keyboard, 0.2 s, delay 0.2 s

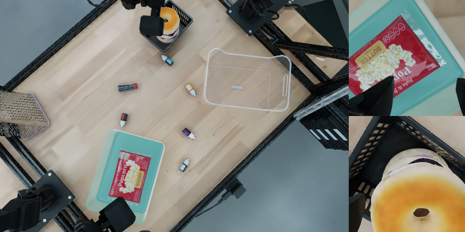R -44 587 355, 3 100 1, 12 -2 99, 79. L -166 526 -216, 9 100 -2, -80 6 -60, 41. Camera 699, 1 100 8, 100 -1 0

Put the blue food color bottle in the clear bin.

R> d2 r3 s11 i2 e3 j1 x37
